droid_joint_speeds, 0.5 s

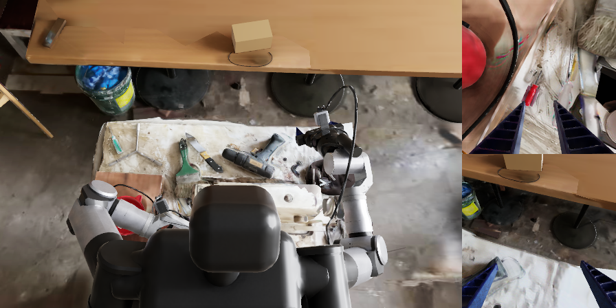R joints -17 -36 1 -89 -47 46 -106, 530 -319 169, 77 22 -61, 29 -96 3, 103. L joints -52 41 -105 -124 17 96 -50, 194 191 57, 37 27 -89, 45 -89 -8, 38. Camera -27 -11 1427, 33 -1 -94, 0 -100 1

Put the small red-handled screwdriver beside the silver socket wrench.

[0.00, 0.00, 0.00, 0.00, 0.00, 0.00, 0.00, 0.00, 0.01, 0.01, -0.02, 0.02, -0.02, -0.04, 0.00, 0.63]
